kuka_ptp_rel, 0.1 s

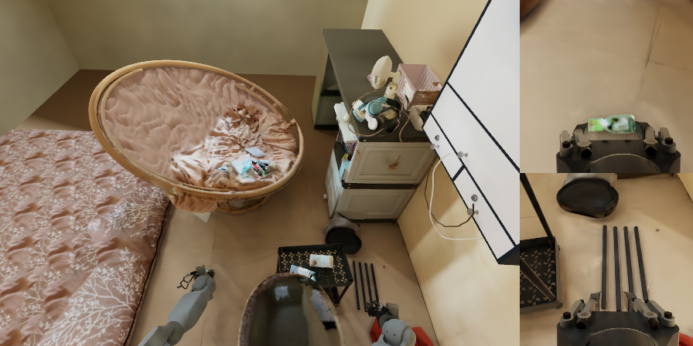R joints -67 90 69 97 -33 -42 -50, 404 -451 162, 61 -4 -79, -7 -100 0, 32. L joints 40 -62 10 -52 -68 14 -29, 562 374 21, 55 23 -80, 38 -93 0, 64. Camera -51 34 1489, 68 4 -73, 6 -100 0

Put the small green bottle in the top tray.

R: GRIP(32.7)
L: PTP_REL {A1 1.45, A2 1.81, A3 -1.05, A4 -5.77, A5 -1.40, A6 2.02, A7 -3.51}
L: GRIP(23.8)
